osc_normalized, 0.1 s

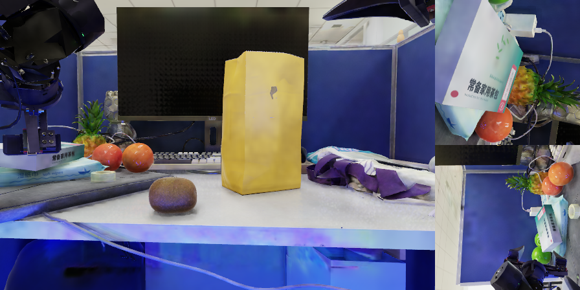R 189 -124 282, 80 60 -6, -5 -4 -100, 88. L 337 283 147, 74 58 -34, 28 20 94, 89. Camera -42 -12 117, 100 0 -4, 0 -100 0

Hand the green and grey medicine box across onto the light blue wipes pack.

done
